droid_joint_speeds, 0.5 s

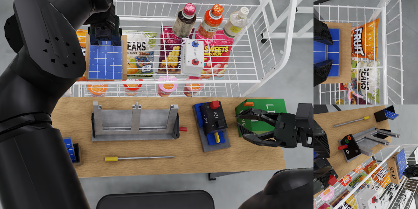R joints 30 -54 0 -131 -23 29 38, 329 -165 100, 32 72 -62, 91 -42 -1, 30. L joints 88 158 51 -50 146 45 25, 603 230 64, 24 0 -97, -1 -100 0, 30. Camera 133 204 854, 31 -15 -94, -5 -99 14

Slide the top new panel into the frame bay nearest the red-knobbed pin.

[0.00, 0.00, 0.00, 0.00, 0.00, 0.00, 0.00, 0.66, -0.01, 0.00, 0.00, -0.01, 0.01, 0.00, 0.01, 0.66]
